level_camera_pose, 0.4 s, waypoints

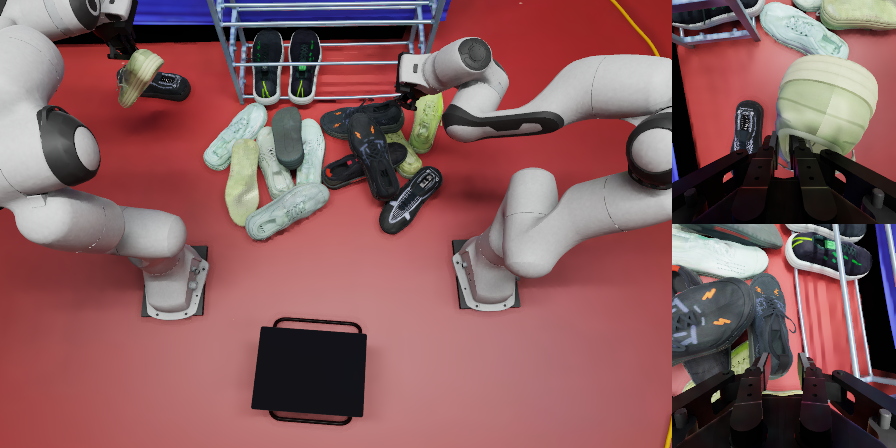R 179 1035 733, -33 88 35, 7 -34 94, 28. L -518 962 791, 12 99 4, -7 5 -100, 10. Camera 1293, 1 95 32, 100 -1 0
R545759433467588535507466594028 L370741448512599504493505400010

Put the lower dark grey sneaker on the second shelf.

R551775445459589517491477597028 L370741448512599504493505400000
